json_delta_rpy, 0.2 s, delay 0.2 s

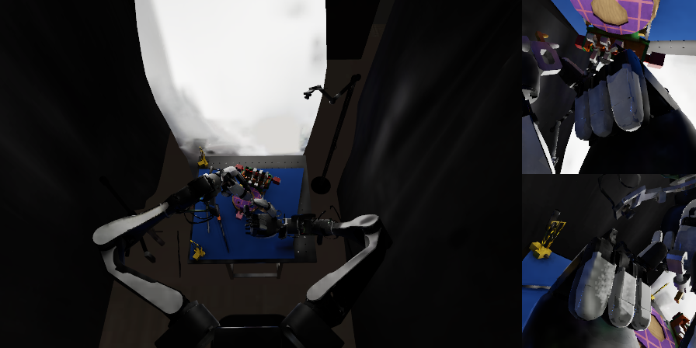R 364 9 192, 72 49 48, 28 -85 45, 23, tips 47 99 66, 49 49 71, 27 75 4, 40 74 -11, 54 71 -26. L 413 18 183, -5 -97 -22, 89 6 -46, 21, tips 30 -98 70, 28 -53 73, 13 -73 13, 26 -76 -3, 41 -77 -15. Camera -139 -24 1206, 53 0 -85, 0 -100 0

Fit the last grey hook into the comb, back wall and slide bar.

{"right": {"position": {"x": -2.1, "y": -5.1, "z": -6.3}, "rotation": {"roll": 0.3, "pitch": 0.1, "yaw": 0.1}, "grip": 0.32}, "left": {"grip": 0.00}}
